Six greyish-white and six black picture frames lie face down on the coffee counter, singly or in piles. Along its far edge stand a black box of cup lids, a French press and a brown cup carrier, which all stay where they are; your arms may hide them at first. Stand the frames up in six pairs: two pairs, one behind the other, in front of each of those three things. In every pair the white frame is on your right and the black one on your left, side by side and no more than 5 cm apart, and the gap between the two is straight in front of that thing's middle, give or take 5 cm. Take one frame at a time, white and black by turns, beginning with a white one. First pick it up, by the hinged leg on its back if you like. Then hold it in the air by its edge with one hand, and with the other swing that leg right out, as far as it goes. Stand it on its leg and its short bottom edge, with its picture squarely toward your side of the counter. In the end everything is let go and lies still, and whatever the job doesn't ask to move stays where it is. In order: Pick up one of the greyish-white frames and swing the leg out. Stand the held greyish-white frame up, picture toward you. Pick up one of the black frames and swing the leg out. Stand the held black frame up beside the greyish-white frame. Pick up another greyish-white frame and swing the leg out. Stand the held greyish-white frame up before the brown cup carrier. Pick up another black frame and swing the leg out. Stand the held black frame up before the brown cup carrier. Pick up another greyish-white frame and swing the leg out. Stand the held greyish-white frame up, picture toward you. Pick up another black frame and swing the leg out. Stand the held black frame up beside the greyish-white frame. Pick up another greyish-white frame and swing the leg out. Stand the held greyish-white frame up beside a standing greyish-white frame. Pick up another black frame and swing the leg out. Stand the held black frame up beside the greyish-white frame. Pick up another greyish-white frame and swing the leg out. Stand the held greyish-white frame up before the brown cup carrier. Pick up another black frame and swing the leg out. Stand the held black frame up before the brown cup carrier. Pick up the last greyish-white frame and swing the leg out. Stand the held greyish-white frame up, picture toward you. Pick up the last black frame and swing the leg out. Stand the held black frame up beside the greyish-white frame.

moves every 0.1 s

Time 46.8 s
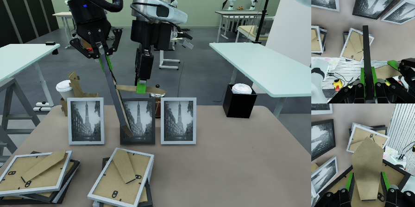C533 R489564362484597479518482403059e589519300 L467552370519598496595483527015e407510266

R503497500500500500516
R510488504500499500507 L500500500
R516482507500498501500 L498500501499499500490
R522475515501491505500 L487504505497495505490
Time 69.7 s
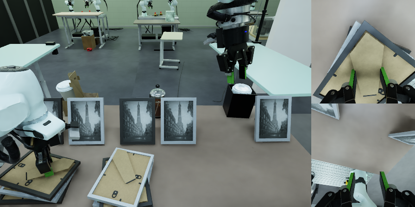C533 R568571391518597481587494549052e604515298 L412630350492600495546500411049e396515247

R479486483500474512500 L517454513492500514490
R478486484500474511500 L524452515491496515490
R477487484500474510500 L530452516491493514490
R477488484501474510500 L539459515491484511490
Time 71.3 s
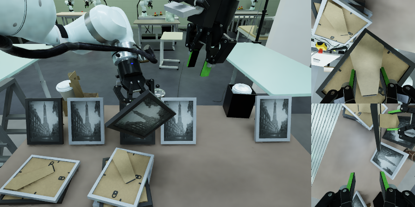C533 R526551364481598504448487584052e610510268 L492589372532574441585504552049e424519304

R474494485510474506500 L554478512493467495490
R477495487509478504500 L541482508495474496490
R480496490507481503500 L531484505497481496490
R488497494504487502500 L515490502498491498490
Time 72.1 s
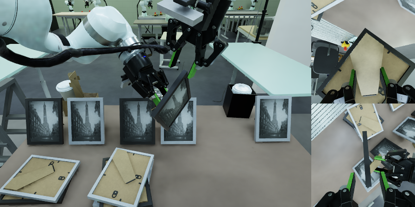C533 R516548357473596509424473559052e613510263 L508583376555568452562505578049e423517300

L501496500
L501497500
hold
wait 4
R499505501499500499500
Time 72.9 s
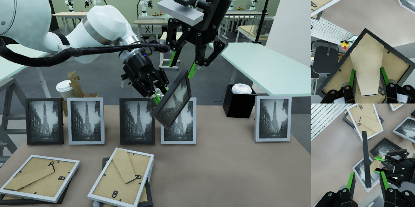C533 R516548358472596509424473559052e612510263 L509582376556567452562505578049e423517300

R498511502
R495521504498499498500
R494527504498499498500
R494525503
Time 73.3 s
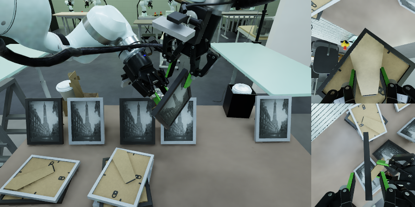C533 R514557359475597505423476559052e611510266 L509582376556567452562505578049e423517300

R495520503499499499500
R498509501500499499460
R499504501500500500460
R500500501501501500460
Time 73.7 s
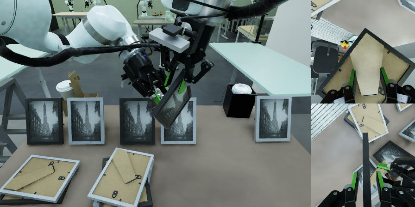C533 R513561359475597504422477558034e610510267 L509582376556567452562505578049e423517300

R501500500500500500461
R501501500500500500471
R501501500500500500481
R501501500500500500485 L499498501503501504490
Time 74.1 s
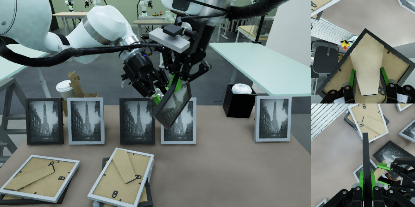C533 R513561359475597504422477558014e610510267 L509582376556568452562505578049e423517300

R501500500500500500485 L498496502505501507490
R501500499500500500485 L495492503510502514490
L494490503513502518490
L494487505517502523490
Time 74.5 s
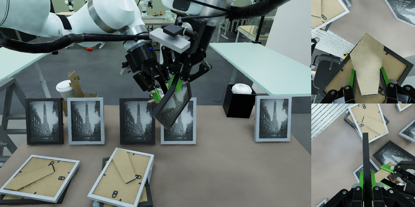C533 R513561359475597505422477558014e611510267 L507579378538584462563506578049e425516298

L495485505517503524490
L496487504515502522490
L497488503513502519490
L498492501508501512490
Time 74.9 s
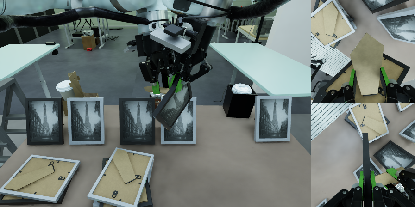C533 R513561359475597504422477558014e611510267 L505574380511597480563509577049e428516296

L499495501505501508490
L500498500502500503490
hold
L500498499500500500524
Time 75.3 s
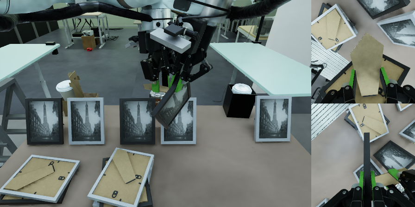C533 R513561359475597504422477558014e611510267 L505573380506598483563510577049e429517296

L500498499500500500524
L496491503500500500524
R500499500 L492486508500500500516
R507497506499503502490 L481486511501504500506
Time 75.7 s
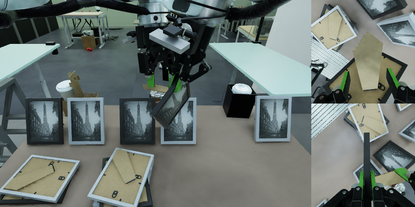C533 R513561360475597505422477559014e610510267 L502569382507598483564509576073e428516296

R513497512496506503490 L474489510501508499500
R527498525491511507490 L462503501503515498500
R534498533487515509490 L452514494504521498500
R543500541483519511490 L445530486505525497500
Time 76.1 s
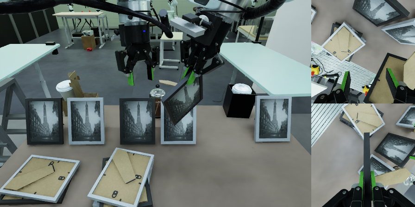C533 R525561371465594497438479576014e611510271 L486570381506599484581505558072e422513290

R544504542481520511490 L444535485505528497500
R545512541480519511490 L443537484505529497500
R545516539480519510490 L443535484505528497500
R544522535479518509490 L443534483505528498500
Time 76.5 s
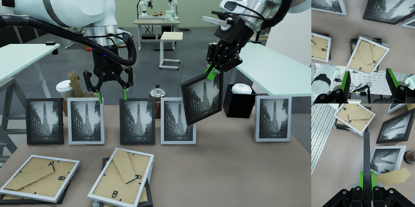C533 R545567389450585484466498594014e611511284 L463584375504599488598498520072e410510274

R544525534479517508490 L442535483505528498500
R545529532478515507490 L443535482505528498500
R545531531479514507490 L442534482505528498500
R546532529480512506490 L442534481504528499500
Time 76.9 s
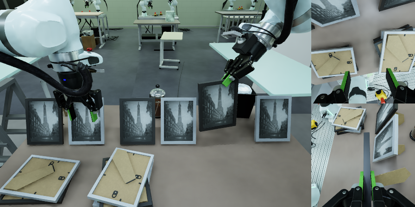C533 R564581402437573473488525596014e613516302 L440597367503600492598495479072e400511260

R547533527482511505490 L444534480504528499500
R546532526484508504490 L444534480504528499500
R545531525486507503490 L444534479504527499500
R535528521490505502490 L444534477504527500500
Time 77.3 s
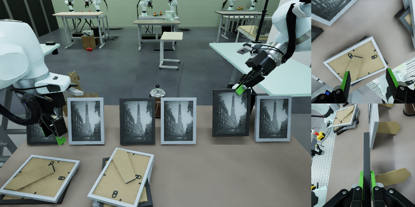C533 R584596413431564466498545589014e617526320 L416610358502600495581496442072e391516247

R526525518494503502490 L446534477504527500500
R511517511497501501490 L453531478504524500500
R504511506 L459527480503521500500
R499503502 L474518487502515501500
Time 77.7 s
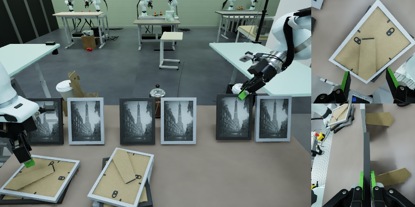C533 R589604417430562465500549587014e619532328 L398622349501600499559499419072e386521236

R499499500 L485512493501509501500
L496505499501504500500
L499503499
L501502500
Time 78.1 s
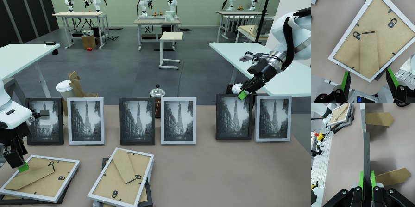C533 R589604418430562465500549587014e619532328 L395623349500600500555499416072e385523234

L501502499
L501502499
hold
hold
hold
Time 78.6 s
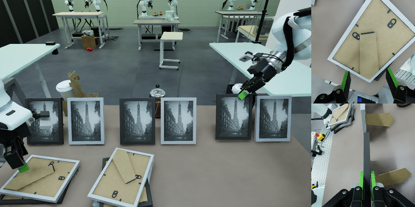C533 R589603417429561465499549587014e619533328 L395624348501600500554500416072e385523234

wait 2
R500502500
R500503501500499500490
R500505501499498500490
R501505502
R501504502
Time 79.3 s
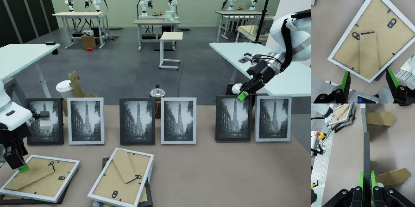C533 R589605418430561463498550587014e619534329 L395624348501600500554500416072e385523234

R502502502
R501501501500499500527
R500501500500499500527
R506496503500499500527
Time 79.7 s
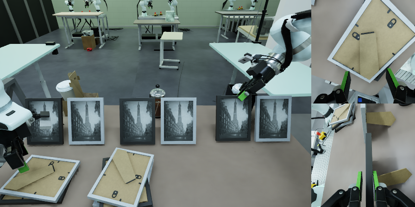C533 R589605418430560463497550587028e620535330 L395624348501600500554500416072e385523234

R511492506500500499518
R517483508499501499509
R518479507499502499500
R510476502499503499500
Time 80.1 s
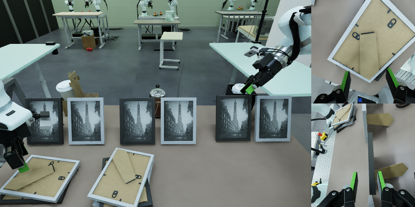C533 R595597420429561464499550586042e622535330 L395624348501600500554500416072e385523234

R501477496499505498500
R493485493500504498510
R492491494500503498510
R497500497500502499508
